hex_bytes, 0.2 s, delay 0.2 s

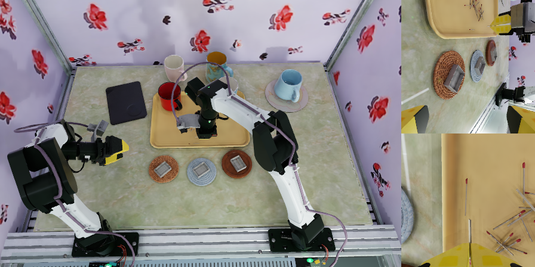R 10 898 520, -14 99 -3, -9 2 100, 1. L -255 838 421, 86 47 21, 49 -87 -5, 67. Camera 955, 0 86 51, 100 0 0

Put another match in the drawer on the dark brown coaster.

74D75E7BF77686A9B0FFF80080080080080080045E
